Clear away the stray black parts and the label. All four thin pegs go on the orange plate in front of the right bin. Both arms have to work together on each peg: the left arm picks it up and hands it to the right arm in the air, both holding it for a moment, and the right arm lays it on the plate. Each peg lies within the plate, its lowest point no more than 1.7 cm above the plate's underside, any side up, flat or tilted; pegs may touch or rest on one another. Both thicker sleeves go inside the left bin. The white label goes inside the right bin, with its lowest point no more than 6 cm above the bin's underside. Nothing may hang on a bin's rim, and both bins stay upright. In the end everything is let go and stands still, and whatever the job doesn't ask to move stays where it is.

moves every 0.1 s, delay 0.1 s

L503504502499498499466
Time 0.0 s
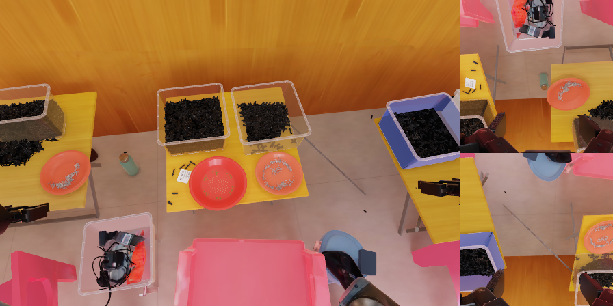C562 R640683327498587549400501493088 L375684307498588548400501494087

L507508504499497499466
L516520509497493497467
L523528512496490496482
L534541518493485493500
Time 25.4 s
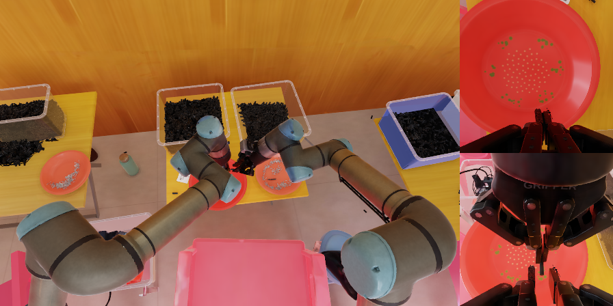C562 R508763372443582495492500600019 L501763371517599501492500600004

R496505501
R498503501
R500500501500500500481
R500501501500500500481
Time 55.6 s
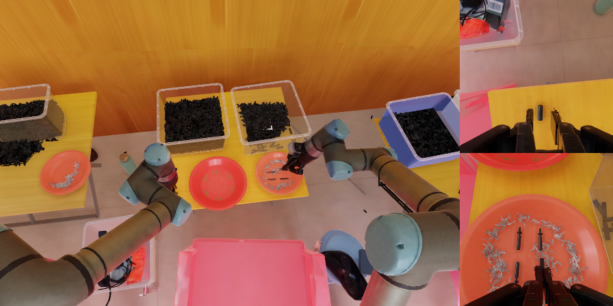C562 R561779380458591497492500600004 L447780354500600500498500600023

R500514499 L500514500
R500508499499500500514 L500508500
R500505498499500500512 L500506499
R500502498499500500512 L500503499
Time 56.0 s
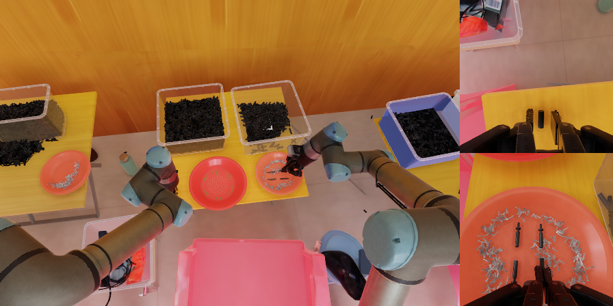C562 R561783380458591497492500600009 L447784354500600500498500600024

R500502499 L500502499
R500502499
R500502499
R500502498
R500502498
R500502498
R500502499
R500502499
R500502499
R500502499
R500502499
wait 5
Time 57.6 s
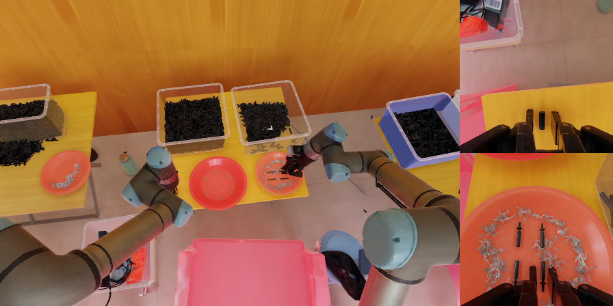C562 R561783380458591496492501600016 L446785354500600499499501600024

L500500500501500500476
L499500500501500500476
L499500500500500500476
L500498501500500500491
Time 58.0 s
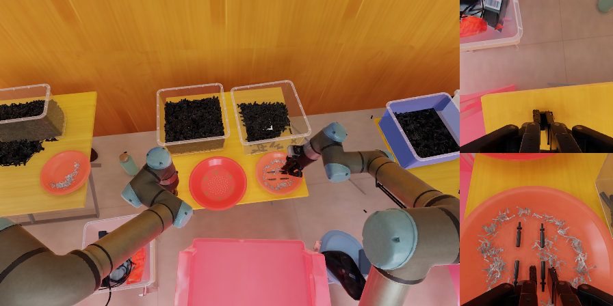C562 R561783380458591496492501600016 L446785354500600500499500600008

L500498501500500500493
L500499501500500500493
L500499501500500500493
R500494500 L500493501
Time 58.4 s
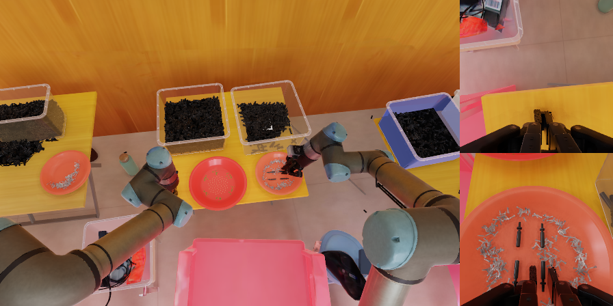C562 R561783380458591496492501600016 L446785354500600500499500600006

R500488500 L500487501
R500472500 L500469505
R501459500 L499455509
R503447495501500500540 L499441521503499499493
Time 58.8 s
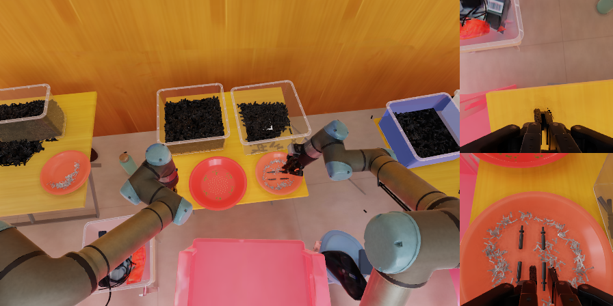C562 R561778379458591495492502600016 L447779354500600499499501600006

R506443491501500500540 L500437530506499498493
R509437484501500500540 L503441547511500497493
R512434481501500500540 L505449557514500497493
R511439481501500500540 L508459566514500497493
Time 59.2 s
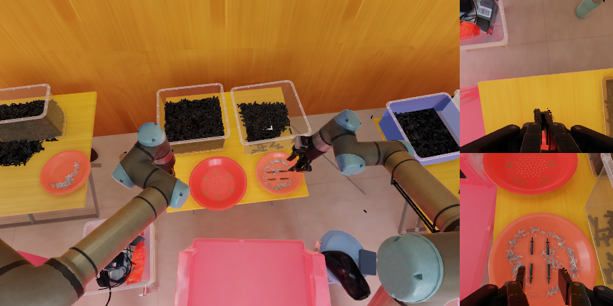C562 R564757375458591495492501600048 L447757367502600508498492600006

R510447483501500500534 L510466567513500497493
R507464489501500500522 L514477570509500498493
R505475493501500500510 L517486571505500499493
R502489498 L518498567
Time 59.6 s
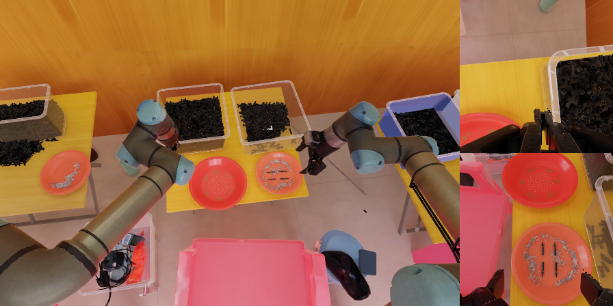C562 R567740369458591496492501600088 L453746392506597522498478597006

R501493499 L516504561
R500497500 L511517544
R500497501 L506525532
R500498501 L501534517
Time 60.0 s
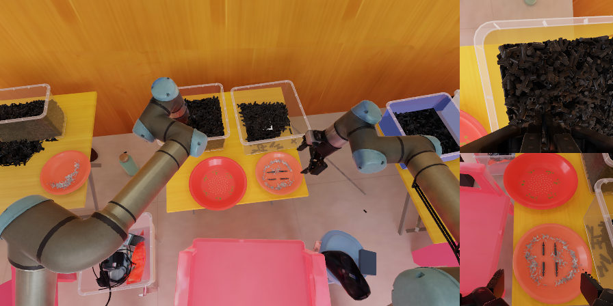C562 R567739368458591496492501600088 L459750413506597523498477597006

R500498501 L499535513
L498530507
L497523505
L498511503
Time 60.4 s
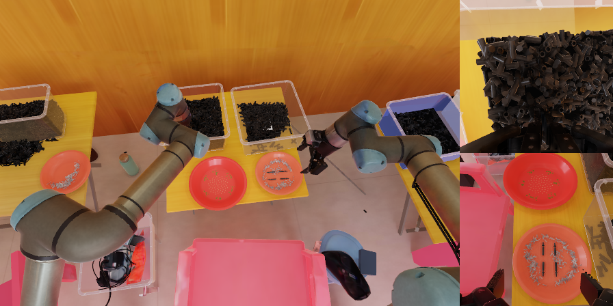C562 R567738368458591496492500600088 L459760417506597523498477597006

L498505501
hold
hold
hold
L499500500500500500517
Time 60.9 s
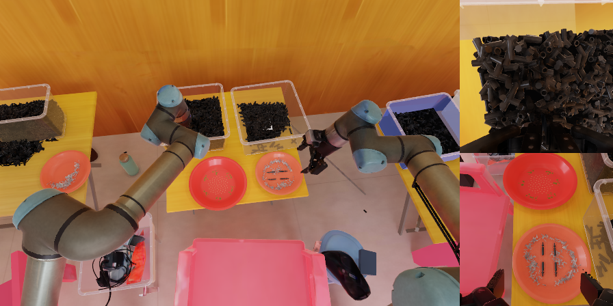C562 R567738368458591496492500600088 L458762417506597523498477597006

L500499500500500500517
L500492499500500500517
L501486497500499500509
L501467492
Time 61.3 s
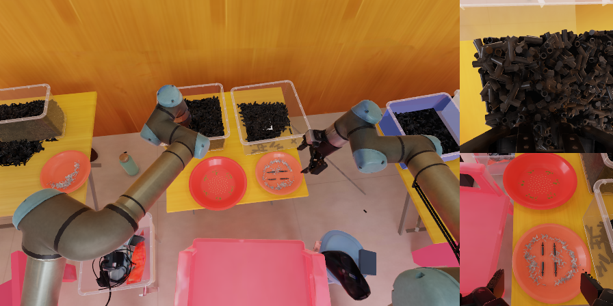C562 R567738368458591496492500600088 L458761417506597522498478597023

L502454488
L499456474
L496468463
L489484443
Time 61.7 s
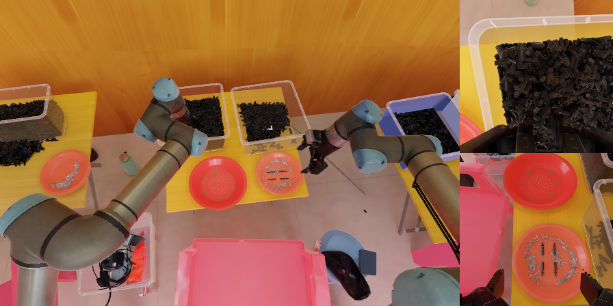C562 R567738368458591496492500600088 L457747408506597522497478597024

L486491433
L477493428
L471489433
L461483450501500499540
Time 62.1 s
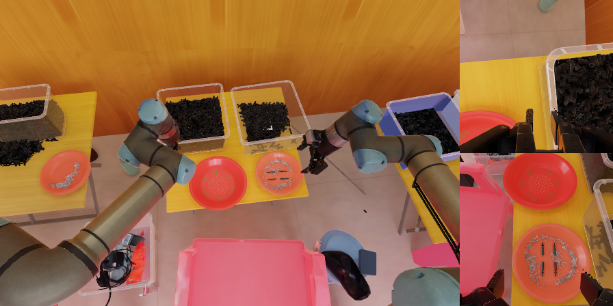C562 R567738368458591496492500600088 L451745386506597522497478597024

L457480465501500499540
L464482483501500500540
L476488489500500500540
L489494496500500500539
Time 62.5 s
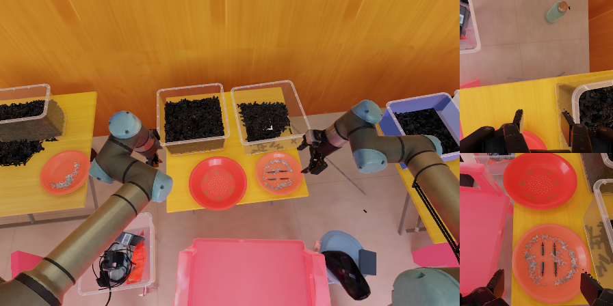C562 R567738368458591496492500600088 L437739374506597523497477597055

L495497498500500500526
L500499500500500500514
hold
hold
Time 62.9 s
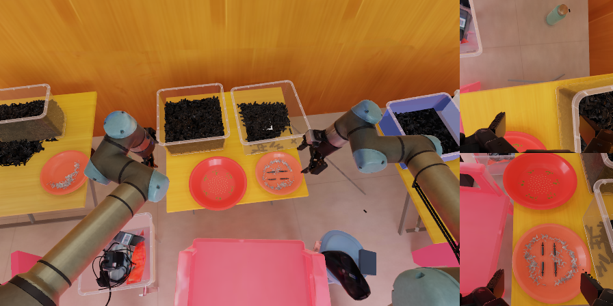C562 R567738368458591496492500600088 L435738374506597523497477597087

hold
hold
hold
hold
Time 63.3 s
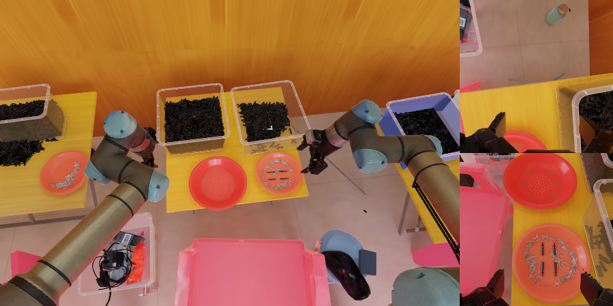C562 R567738368458591496492500600088 L435738374506597523497477597087

hold
hold
hold
hold
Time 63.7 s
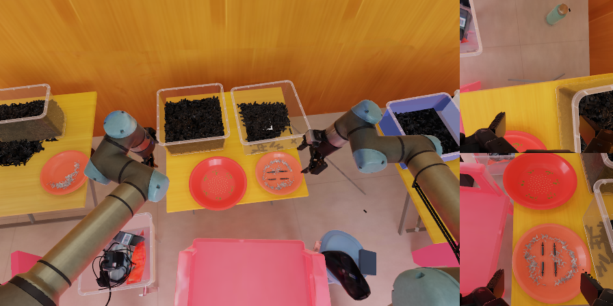C562 R567738368458591496492500600088 L435738374506597523497477597087

hold
hold
hold
hold
